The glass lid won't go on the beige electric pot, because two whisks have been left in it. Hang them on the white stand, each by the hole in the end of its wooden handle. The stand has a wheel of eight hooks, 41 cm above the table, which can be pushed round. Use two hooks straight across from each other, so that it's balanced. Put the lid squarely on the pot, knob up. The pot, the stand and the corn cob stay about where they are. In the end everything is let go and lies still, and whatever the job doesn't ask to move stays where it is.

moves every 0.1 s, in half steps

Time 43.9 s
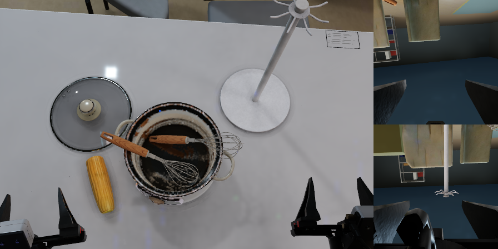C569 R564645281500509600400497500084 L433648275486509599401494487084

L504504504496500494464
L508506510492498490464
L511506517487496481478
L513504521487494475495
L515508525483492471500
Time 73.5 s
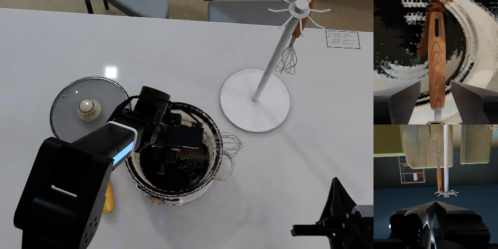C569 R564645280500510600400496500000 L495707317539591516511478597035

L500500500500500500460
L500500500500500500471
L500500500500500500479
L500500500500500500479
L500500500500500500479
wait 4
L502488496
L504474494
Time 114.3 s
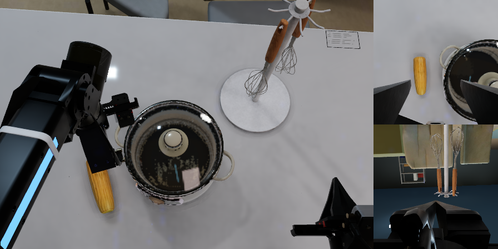C569 R564645280500510600400496500000 L455658310490597521595504530070

hold
hold
hold
hold
hold
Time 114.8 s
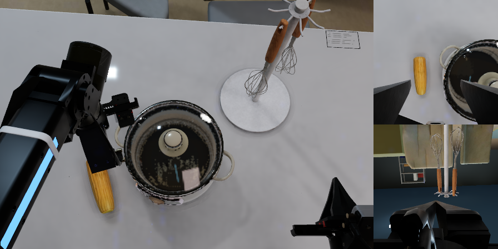C569 R564645280500510600400496500000 L455658310490597521595504530070

done
